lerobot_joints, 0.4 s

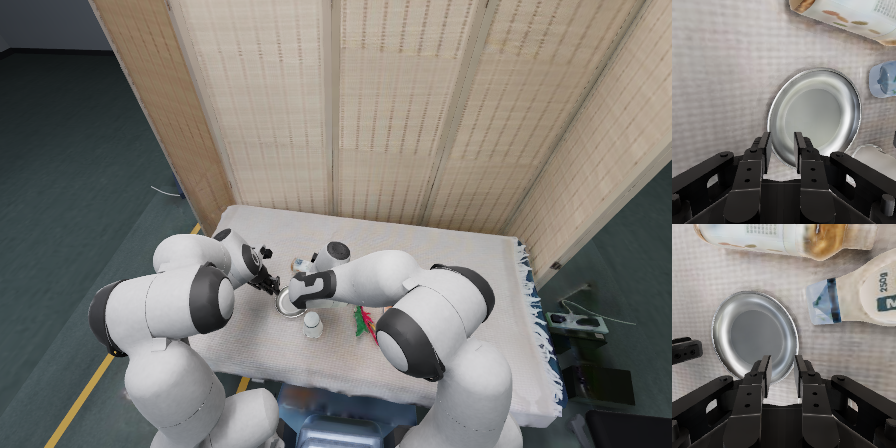R joints 22 18 17 -132 28 162 -25, 442 123 90, 5 33 -94, -14 -93 -34, 22. L joints 24 13 -15 -139 -25 142 -8, 463 265 69, -6 -33 -94, -12 -93 33, 22. Camera -59 -11 1091, 64 4 -76, 5 -100 -1
{"right_j1.pos": 22.2, "right_j2.pos": 18.4, "right_j3.pos": 17.0, "right_j4.pos": -132.1, "right_j5.pos": 28.3, "right_j6.pos": 161.9, "right_j7.pos": -24.9, "right_grip.pos": 26, "left_j1.pos": 23.5, "left_j2.pos": 13.0, "left_j3.pos": -15.5, "left_j4.pos": -138.9, "left_j5.pos": -25.3, "left_j6.pos": 142.5, "left_j7.pos": -7.8, "left_grip.pos": 26}

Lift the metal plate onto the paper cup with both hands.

{"right_j1.pos": 21.8, "right_j2.pos": 20.8, "right_j3.pos": 17.7, "right_j4.pos": -131.7, "right_j5.pos": 29.1, "right_j6.pos": 164.1, "right_j7.pos": -26.4, "right_grip.pos": 26, "left_j1.pos": 23.6, "left_j2.pos": 12.7, "left_j3.pos": -15.6, "left_j4.pos": -139.0, "left_j5.pos": -25.8, "left_j6.pos": 142.3, "left_j7.pos": -7.4, "left_grip.pos": 26}
